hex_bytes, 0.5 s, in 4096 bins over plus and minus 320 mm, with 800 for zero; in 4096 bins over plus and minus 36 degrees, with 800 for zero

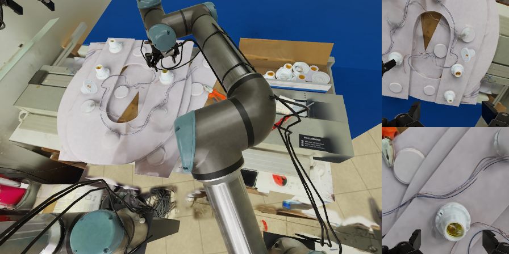R -172 621 648, -4 100 8, -87 0 -48, 88. L -451 268 527, -2 91 42, -100 0 -5, 88. Camera 752, -7 89 46, 100 8 0

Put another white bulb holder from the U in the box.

7FC807828800800800027800800800800800800000
